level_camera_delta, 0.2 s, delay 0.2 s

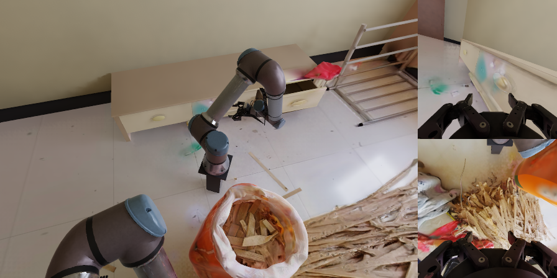R 151 618 -322, 47 87 -14, 27 1 96, 88. L 161 1132 1096, -84 37 40, 30 -29 91, 88. Camera 1349, 0 81 59, 100 0 0

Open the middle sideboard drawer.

L495497523495495504500
